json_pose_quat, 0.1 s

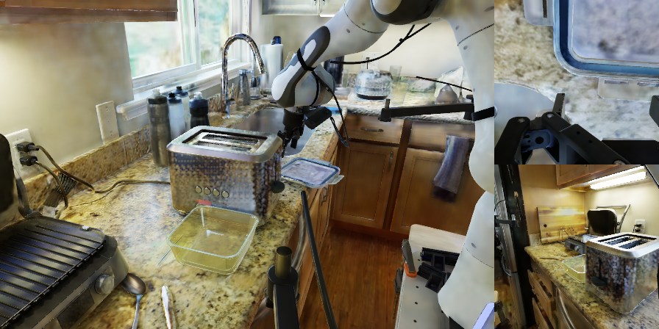R 549 -409 42, 16 -9 -98, 16 99 -6, 85. Camera 180 620 482, 42 -81 -41, -89 -46 0
{"arm": {"position": [0.549, -0.409, 0.042], "rotation": [0.084, 0.077, 0.993, -0.038], "gripper": 0.085}}

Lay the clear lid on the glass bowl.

{"arm": {"position": [0.505, -0.383, 0.065], "rotation": [0.095, 0.042, 0.991, -0.083], "gripper": 0.050}}
